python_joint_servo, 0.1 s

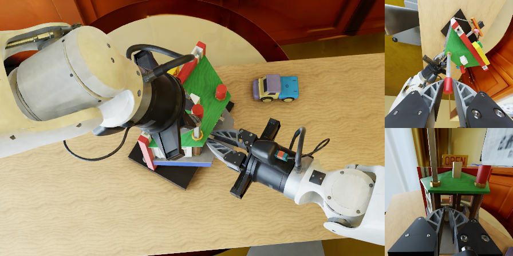R joints -60 -40 -5 -85 42 -35 -7, 343 -50 211, 57 78 -26, 81 -59 -1, 6. L joints -4 -46 24 -117 105 -40 8, 336 -18 389, 10 -50 -86, 98 19 0, 16. Camera 110 14 1064, 29 -4 -96, -12 -99 0
right.servo_j([-1.044, -0.698, -0.086, -1.478, 0.741, -0.606, -0.116])
right.gripper.move(0.006)
left.servo_j([-0.075, -0.794, 0.413, -2.045, 1.827, -0.695, 0.132])
left.gripper.move(0.016)

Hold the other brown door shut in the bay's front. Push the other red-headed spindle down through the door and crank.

right.gripper.move(0.000)
left.servo_j([-0.076, -0.800, 0.417, -2.039, 1.823, -0.700, 0.132])
left.gripper.move(0.000)
